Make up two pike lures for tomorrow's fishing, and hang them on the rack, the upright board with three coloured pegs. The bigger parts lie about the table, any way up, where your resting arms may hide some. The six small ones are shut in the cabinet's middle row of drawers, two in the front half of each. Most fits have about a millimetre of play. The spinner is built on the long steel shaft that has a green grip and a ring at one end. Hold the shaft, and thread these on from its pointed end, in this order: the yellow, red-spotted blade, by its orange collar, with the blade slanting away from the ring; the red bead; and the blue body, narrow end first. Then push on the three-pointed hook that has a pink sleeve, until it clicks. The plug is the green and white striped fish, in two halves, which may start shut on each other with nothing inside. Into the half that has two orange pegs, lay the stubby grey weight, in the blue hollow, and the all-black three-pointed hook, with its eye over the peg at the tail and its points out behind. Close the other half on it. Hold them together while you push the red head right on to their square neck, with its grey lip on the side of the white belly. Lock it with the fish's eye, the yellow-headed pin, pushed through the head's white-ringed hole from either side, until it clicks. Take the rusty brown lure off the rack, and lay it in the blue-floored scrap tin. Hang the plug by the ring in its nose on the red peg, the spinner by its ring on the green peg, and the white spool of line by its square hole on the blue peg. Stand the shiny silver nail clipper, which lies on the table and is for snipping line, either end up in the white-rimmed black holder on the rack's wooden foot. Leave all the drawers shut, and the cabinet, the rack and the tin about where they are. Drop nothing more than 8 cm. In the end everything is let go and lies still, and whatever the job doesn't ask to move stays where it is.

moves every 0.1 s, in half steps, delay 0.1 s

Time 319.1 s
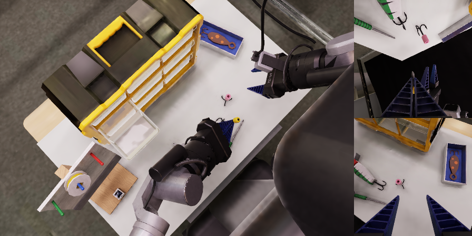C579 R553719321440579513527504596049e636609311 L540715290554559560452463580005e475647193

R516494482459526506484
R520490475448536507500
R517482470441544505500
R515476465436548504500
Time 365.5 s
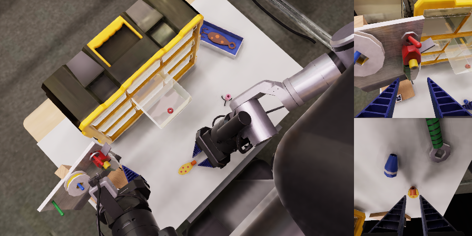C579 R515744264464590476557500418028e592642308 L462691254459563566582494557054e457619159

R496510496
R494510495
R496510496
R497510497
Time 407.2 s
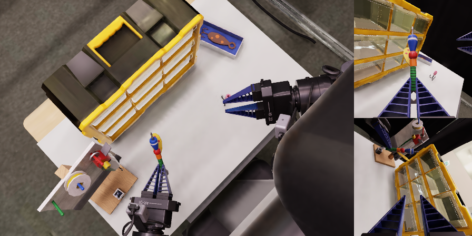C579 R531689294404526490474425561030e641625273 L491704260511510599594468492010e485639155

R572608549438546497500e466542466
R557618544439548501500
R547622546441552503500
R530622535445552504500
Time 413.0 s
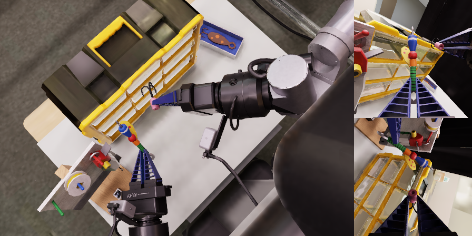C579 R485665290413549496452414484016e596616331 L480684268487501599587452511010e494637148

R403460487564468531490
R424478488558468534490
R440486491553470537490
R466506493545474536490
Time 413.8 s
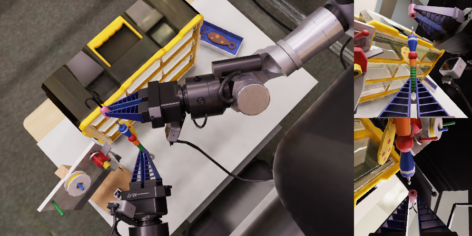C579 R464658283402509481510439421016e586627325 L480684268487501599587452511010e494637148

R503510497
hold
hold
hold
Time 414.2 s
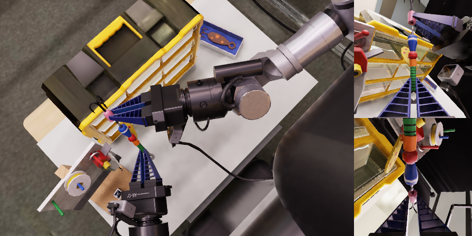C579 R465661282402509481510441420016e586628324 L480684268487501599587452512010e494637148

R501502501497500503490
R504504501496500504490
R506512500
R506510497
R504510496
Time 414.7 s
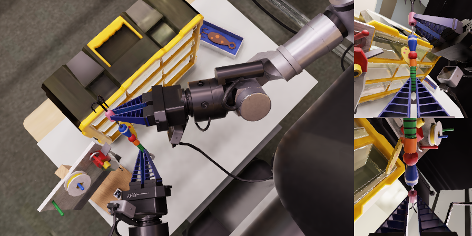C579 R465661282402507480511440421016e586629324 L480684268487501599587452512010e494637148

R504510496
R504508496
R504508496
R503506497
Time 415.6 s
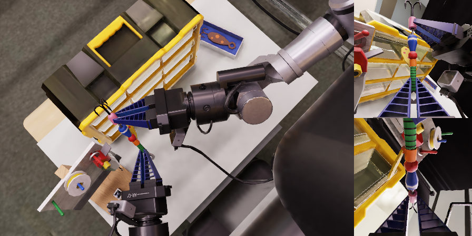C579 R466663281402507480511440421016e587630323 L480684268487501599587452512010e494637148

R505510494500498500490
R505510494
R505510494
R507512493
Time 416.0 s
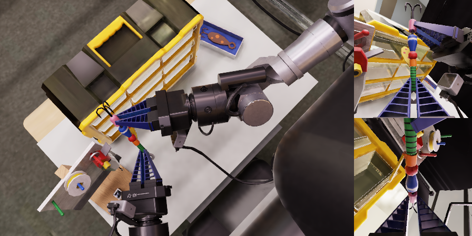C579 R467664280402507480512440421016e587631322 L480684268487501599587452512010e494637148

R507512493
R504508496
hold
hold
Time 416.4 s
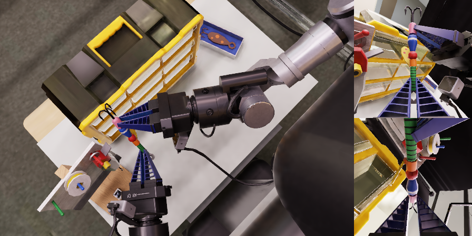C579 R468666279402507480512440421016e587631322 L480684268487501599587452512010e494636148

hold
R500502500501500501514
R500502500501500501509
R500502500500500500506
R500500500
hold
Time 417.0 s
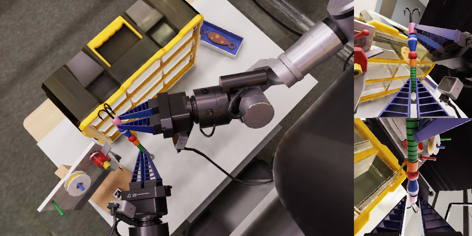C579 R468666279402507480512440421025e588631322 L480684268487501599587452512010e494637148

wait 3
R520500502
R541498505
R565490524499506499500 L504506496499502518490
R580480540496514499500 L508512491500502538490
R585472559493522499500 L505518480494504563490
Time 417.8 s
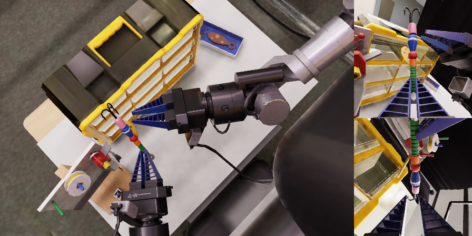C579 R478664283402507483510440421025e595628323 L481684267488499599592462510010e494637148

R584464571492526500500 L500518470489506580490
R579462583493528502500 L486508462482508584490
R576464586493528502500 L477500457478510586490
R570464589492530500500e566452493 L467484453477516585490
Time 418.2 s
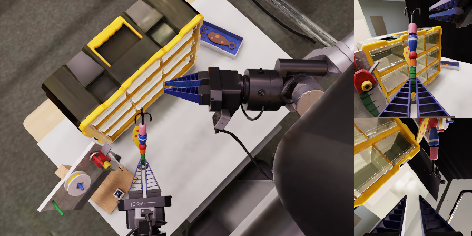C579 R495658300400506502495436423025e612619324 L480686261494503600598521505010e497634145

R566466593492530500500e559450492 L461480451472518580490
R562464598492532500500 L454472450471520579490
R561466599493534499500 L452468448469522575490
R554466592496522502500 L450466448468524571490
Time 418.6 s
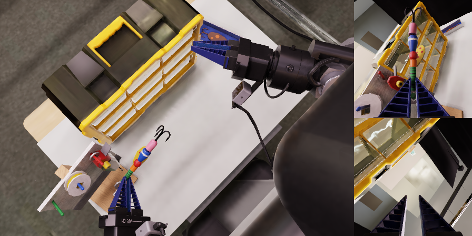C579 R510651320403507525477432430025e623608324 L471682250501523597567572482010e491620136

R548470590496512502500 L451466447466526569490
R536478573500506500500 L450466448465530568490
R524482554 L451468450465532565490
R510490528 L454470452465534565490
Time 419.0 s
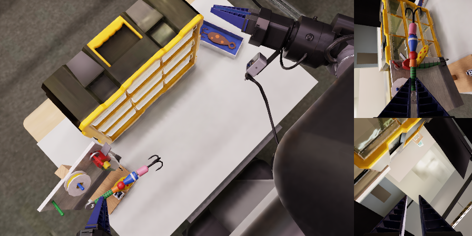C579 R519645337406507533472429435025e627596325 L459676239501548588517586452010e481599131

R502498510 L457474452463534564490
L463482458465536565491
L469488463465536565491
L479496470463536564491
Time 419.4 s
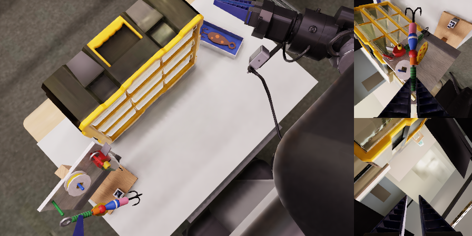C579 R519645339406507533472430434025e627594325 L449671230492569572462565434010e472577134

L490504475465538565491
L506518484470534559491
L515526492473528554491
L506528505484516529491
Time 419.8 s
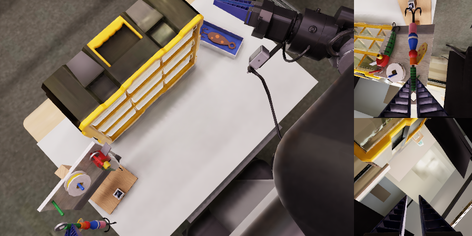C579 R519645339406507533472430434025e627594325 L446673226473576558423519439010e462567144

L491528516493506507491
L483516509496502504491
L494506500
L497502497
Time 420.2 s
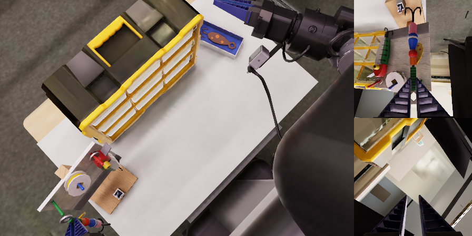C579 R519645339406507533472430434025e627594325 L445677228469577556419510442010e452569154

hold
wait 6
L499504501499500499490
L496508504496500496490
L491510510
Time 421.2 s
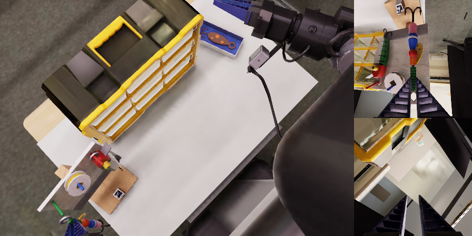C579 R519645339406507533472430434025e627594325 L445678228470578554419510441010e452569155

L482508516
L479514516
L479514516
L488510510
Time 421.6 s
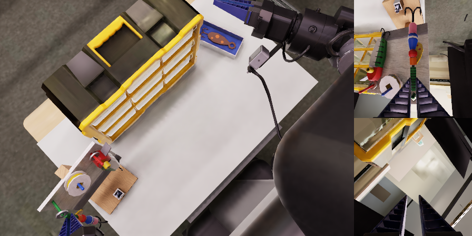C579 R519645339406507533472430434025e627594325 L442680230471579554420510441010e449570159

L489508509
L489508509
L490508507
L493508507e488502525
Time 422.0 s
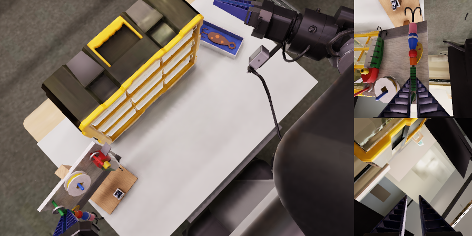C579 R519645339406507533472430434025e627594325 L439682232471579554419510442010e446571163

L495506506e490500523
L493506505
L494508503
L496508504
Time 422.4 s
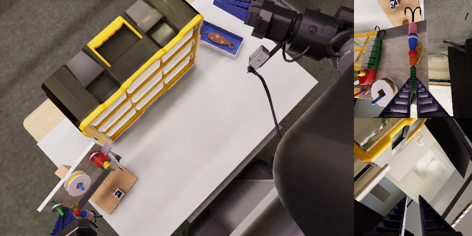C579 R519645339406507533472430434025e627594325 L438684233471579554419510442010e444571167

L497504503
hold
hold
hold
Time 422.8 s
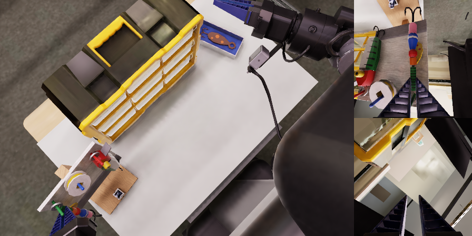C579 R519645339406507533472430434025e627594325 L437684234471579554419510442010e444572168

L501500499500500500514
L501500499500500500514
L503500500500500500511
hold
hold
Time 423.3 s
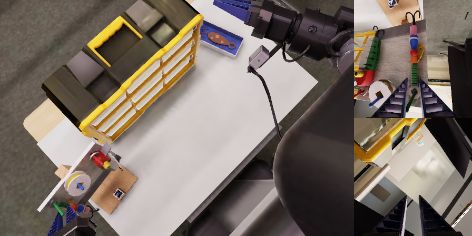C579 R519645339406507533472430434025e627594325 L437684233470579554419510442023e444572168

hold
hold
hold
hold
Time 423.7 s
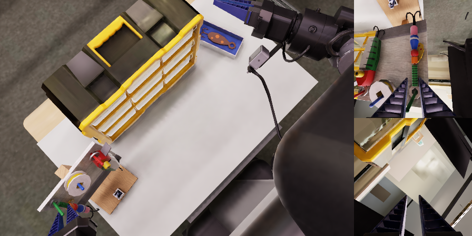C579 R519645339406507533472430434025e627594325 L437684234470579554419510442023e445571166

L507484487
L514468475
L522448461
L529432453
L527438465504498498500
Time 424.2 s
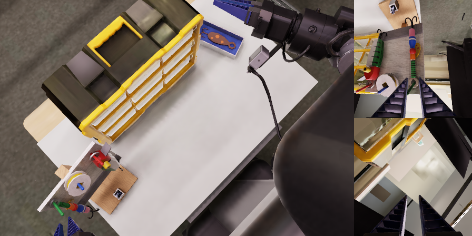C579 R519645339406507533472430434025e627594325 L441677227471579554419509442023e454567152

L519444458e574442454
L510470471
L504492493
hold
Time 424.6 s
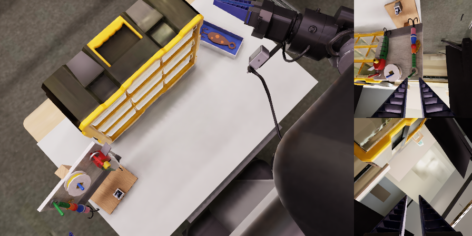C579 R519645339406507533472430434025e627594325 L444669221470579554419510442023e466561143

hold
hold
hold
hold
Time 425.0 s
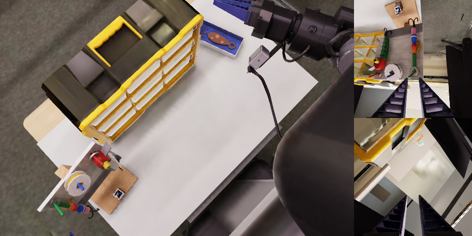C579 R519645339406507533472430434025e627594325 L444669221471579554419510442023e466561143

hold
hold
hold
hold
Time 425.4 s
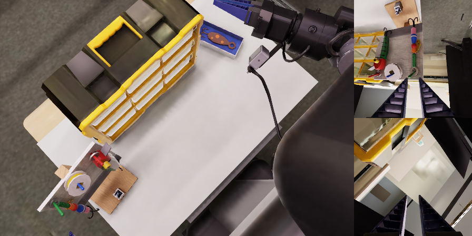C579 R519645339406507533472430434025e627594325 L444668221470579554419510442023e466561143

hold
hold
hold
hold
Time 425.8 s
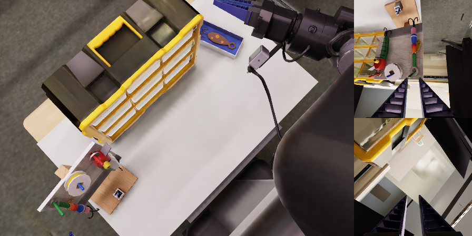C579 R519645339406507533472430434025e627594325 L444668221470579554419510442023e466561143

done
